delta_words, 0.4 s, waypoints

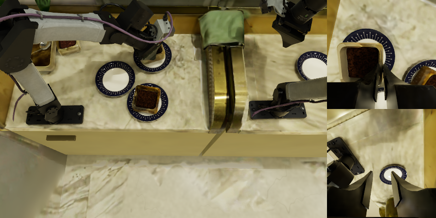R 390 641 475, -22 97 7, 35 1 94, 39. L -41 756 487, 60 78 19, 33 -2 -94, 9. Camera 830, 0 94 35, 100 0 0

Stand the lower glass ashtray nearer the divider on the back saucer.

R right 0 tipaway 0 open 1 L right 2 down 17 near 2 tipaway 1 cw 1 tipleft 1 close 9
